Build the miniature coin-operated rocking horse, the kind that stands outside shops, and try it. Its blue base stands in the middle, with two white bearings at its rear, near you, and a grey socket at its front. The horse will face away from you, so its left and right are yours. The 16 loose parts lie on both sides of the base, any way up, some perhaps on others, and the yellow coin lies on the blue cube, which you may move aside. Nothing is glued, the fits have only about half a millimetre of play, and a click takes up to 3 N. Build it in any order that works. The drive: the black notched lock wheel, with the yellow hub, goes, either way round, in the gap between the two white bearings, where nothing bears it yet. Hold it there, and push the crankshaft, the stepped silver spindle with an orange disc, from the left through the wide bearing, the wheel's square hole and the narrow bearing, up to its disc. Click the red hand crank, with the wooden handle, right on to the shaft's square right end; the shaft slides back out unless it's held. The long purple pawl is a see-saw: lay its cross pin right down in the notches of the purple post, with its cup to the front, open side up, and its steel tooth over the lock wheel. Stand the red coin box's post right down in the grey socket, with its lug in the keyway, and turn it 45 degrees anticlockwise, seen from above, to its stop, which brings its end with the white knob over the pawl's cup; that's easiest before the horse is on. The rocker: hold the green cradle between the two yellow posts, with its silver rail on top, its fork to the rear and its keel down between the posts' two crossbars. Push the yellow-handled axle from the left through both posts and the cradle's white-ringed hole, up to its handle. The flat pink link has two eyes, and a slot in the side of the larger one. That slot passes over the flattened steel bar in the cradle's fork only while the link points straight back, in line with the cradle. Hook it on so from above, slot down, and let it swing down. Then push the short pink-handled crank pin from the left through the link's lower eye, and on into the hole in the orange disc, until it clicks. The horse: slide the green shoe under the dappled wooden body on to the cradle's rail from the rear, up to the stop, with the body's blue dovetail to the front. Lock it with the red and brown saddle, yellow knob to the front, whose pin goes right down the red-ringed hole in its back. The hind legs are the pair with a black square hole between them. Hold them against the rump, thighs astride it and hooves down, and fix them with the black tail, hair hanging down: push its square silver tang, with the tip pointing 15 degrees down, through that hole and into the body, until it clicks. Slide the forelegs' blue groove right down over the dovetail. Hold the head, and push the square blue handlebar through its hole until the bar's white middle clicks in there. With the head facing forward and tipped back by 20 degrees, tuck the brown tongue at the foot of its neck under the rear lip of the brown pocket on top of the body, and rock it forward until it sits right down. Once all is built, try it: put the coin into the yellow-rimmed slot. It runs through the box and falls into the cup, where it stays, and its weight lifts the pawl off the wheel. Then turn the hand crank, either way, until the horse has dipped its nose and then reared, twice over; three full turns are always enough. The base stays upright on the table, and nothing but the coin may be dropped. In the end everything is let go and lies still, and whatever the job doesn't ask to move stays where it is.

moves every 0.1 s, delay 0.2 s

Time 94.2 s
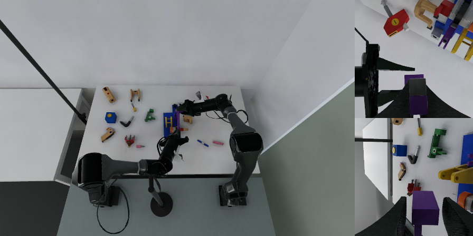C560 R507698375416553513554584502041 L504699347529538588416553504008

R519490495
R512494496
R507496497
R504498498
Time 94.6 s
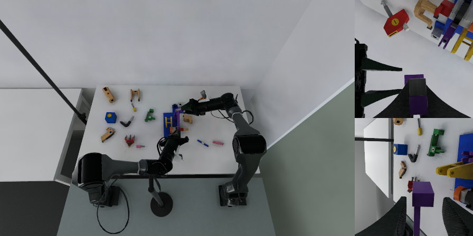C560 R512695374416553513554584502041 L504699347529538588416553504008

R504499499
R504499499
R503499499
hold
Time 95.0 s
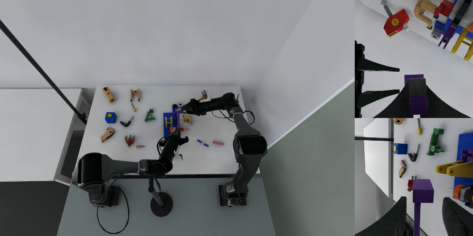C560 R513694374416553513554584502041 L504699347529538588416553504008

hold
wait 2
R502496495505499495500 L500504513499498506494
R503491490510498490500 L499509526497496512493
R505488487513498487500 L498513537495495516494
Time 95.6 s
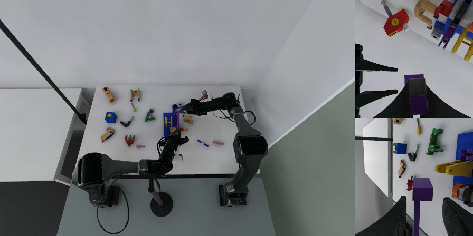C560 R513694373417554513555583503041 L505699348528539588415552504008

R506490488514499487500 L496516540494495518494
R504496493510500490500 L497512530495496513493
R505496495511501490500 L497513529494498512493
R507495497512501489500 L497513532493499512493
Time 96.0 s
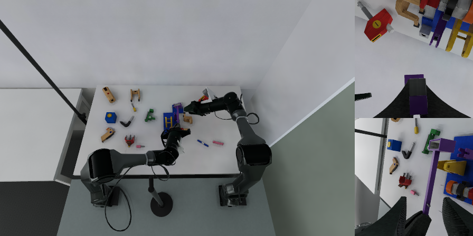C560 R515688368424562518564575517041 L504704360515547587407536497008

R506496499511501491500 L497510529494499510493
R507496500511502491500 L497512529493500510494
R507497501511502491500 L498511527493501508493
R508497502512502491500 L498511526494502507493
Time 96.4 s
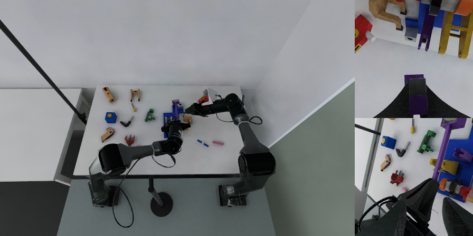C560 R517684364429566523570566526041 L503709370505553584403522492008

R506499504509502493500 L500506519496502504493
R505500506508503494500 L502506513497503502493
R505501507508503495500 L504505510497503500493
R504501508508503495500 L504505509497503499493
